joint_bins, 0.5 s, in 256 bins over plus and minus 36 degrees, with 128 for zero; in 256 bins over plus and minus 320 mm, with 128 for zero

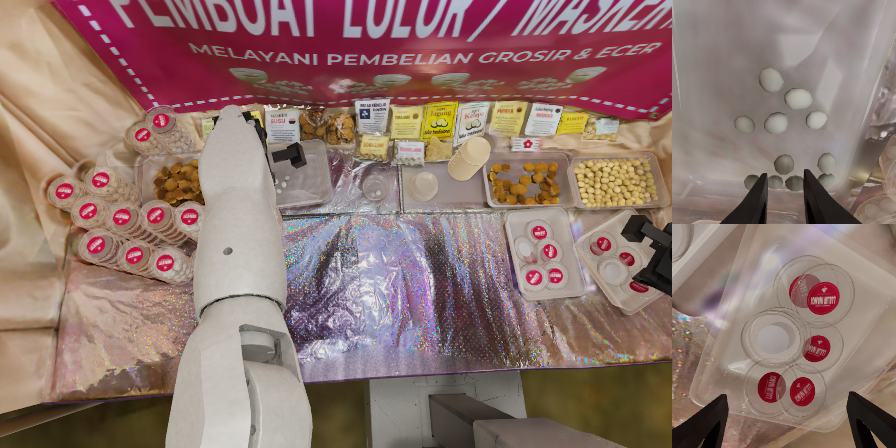R joints 13 -17 11 110 87 -53 93, 378 -238 97, 6 -12 -99, 79 -60 12, 74. L joints 26 40 -29 -49 -38 5 69, 582 527 32, 0 -1 -100, -97 -25 0, 22. Torso joints -168. Base. Camera 272 394 775, 28 -4 -96, -3 -100 3

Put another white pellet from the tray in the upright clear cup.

128 128 128 128 128 128 128 211 129 127 127 129 127 128 126 64 128 128 128 128
